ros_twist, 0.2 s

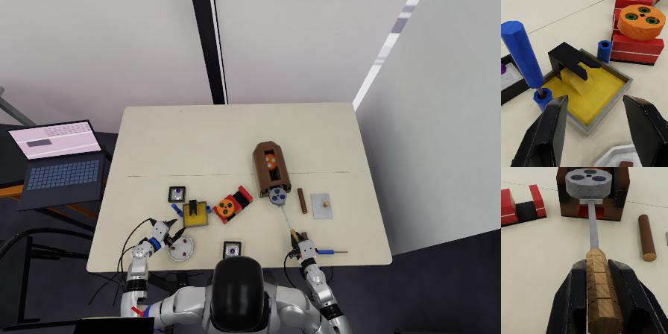R 213 -188 100, 90 30 -32, 32 -95 0, 17. L 254 246 91, 69 -58 -43, -64 -77 0, 43. Camera 29 -30 1069, 43 1 -90, 0 -100 0

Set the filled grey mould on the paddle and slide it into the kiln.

right_twist: {linear: {x: 0.000, y: 0.000, z: 0.000}, angular: {x: 0.00, y: 0.00, z: 0.00}}
right_gripper: {position: 0.000}
left_twist: {linear: {x: 0.054, y: 0.051, z: 0.017}, angular: {x: -0.02, y: -0.02, z: 0.05}}
left_gripper: {position: 0.036}
